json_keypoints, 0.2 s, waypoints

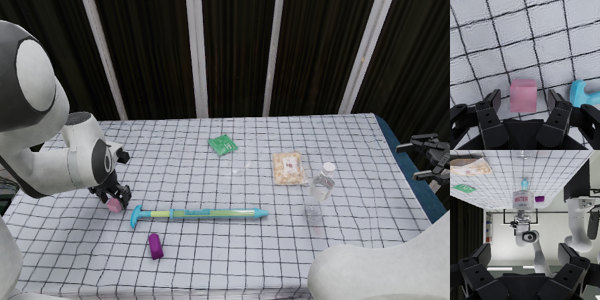R 389 -489 242, 0 97 -25, -100 0 0, 85. L 425 313 34, 0 1 -100, -29 -96 -1, 61. Camera -89 -33 759, 71 0 -70, -1 -100 -1
{"right": {"points": [388.4, -604.8, 272.7, 441.0, -488.9, 242.2, 336.3, -488.6, 242.3]}, "left": {"points": [425.4, 311.9, 153.7, 413.2, 273.9, 33.4, 436.9, 351.8, 34.0]}}

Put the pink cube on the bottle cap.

{"right": {"points": [388.2, -604.9, 272.8, 441.1, -489.0, 242.2, 336.1, -488.6, 242.4]}, "left": {"points": [426.5, 313.8, 148.2, 420.2, 294.2, 28.2, 432.4, 333.4, 28.1]}}
